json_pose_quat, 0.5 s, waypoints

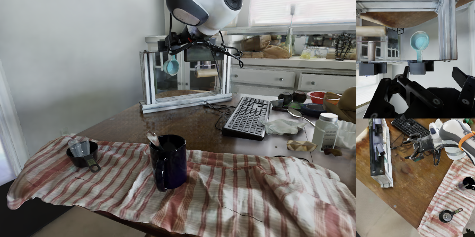R 776 183 285, 18 91 -38, -98 21 4, 85. Camera 290 -533 337, 51 78 -37, 83 -56 -3
{"arm": {"position": [0.776, 0.183, 0.285], "rotation": [0.421, -0.513, 0.654, 0.363], "gripper": 0.085}}

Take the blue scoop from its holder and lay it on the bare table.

{"arm": {"position": [0.806, 0.210, 0.304], "rotation": [0.481, -0.502, 0.592, 0.408]}}
